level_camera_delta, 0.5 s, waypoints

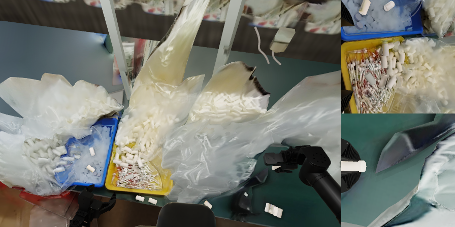R 524 1187 363, -1 100 3, -6 -3 100, 14. L -287 1135 253, 25 56 79, 95 2 -31, 94. Camera 1252, 0 87 49, 100 0 0

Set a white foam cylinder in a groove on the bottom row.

R460498439508437500499
